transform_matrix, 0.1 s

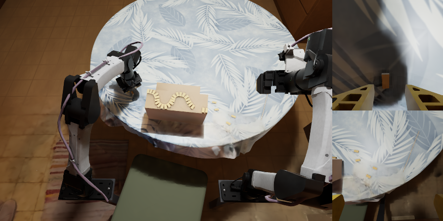R 273 -358 313, 50 -2 -87, -1 -100 2, 94. L 458 174 39, 18 6 -98, 49 -87 4, 30. Camera -112 -23 841, 48 3 -87, 2 -100 -2
right matrix: 0.868 -0.010 0.497 0.273 0.002 -1.000 -0.023 -0.358 0.497 0.021 -0.867 0.313; gripper: 0.094
left matrix: 0.850 0.494 0.183 0.458 0.492 -0.869 0.057 0.174 0.187 0.042 -0.981 0.039; gripper: 0.030

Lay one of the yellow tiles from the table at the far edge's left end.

right matrix: 0.867 -0.010 0.498 0.273 0.002 -1.000 -0.023 -0.358 0.498 0.021 -0.867 0.313
left matrix: 0.854 0.502 0.138 0.455 0.497 -0.865 0.070 0.175 0.155 0.009 -0.988 0.024
